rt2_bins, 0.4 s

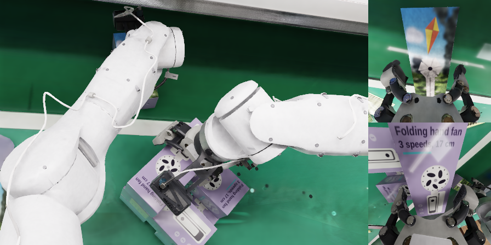R 313 59 176, -1 23 -97, 69 71 17, 120. L 583 144 37, 33 8 -94, 22 -98 0, 119. Camera 135 211 849, 35 -22 -91, -1 -97 23

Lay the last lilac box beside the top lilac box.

0 128 128 128 128 128 128 0 128 128 128 127 128 128 132
